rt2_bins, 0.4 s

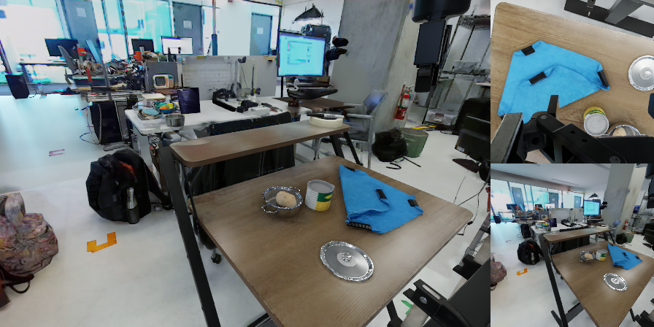R 520 -70 311, -13 -9 -99, -35 93 -4, 85. Camera 284 437 361, 79 -45 -43, -48 -88 4

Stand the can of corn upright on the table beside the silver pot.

0 157 144 93 131 123 141 0
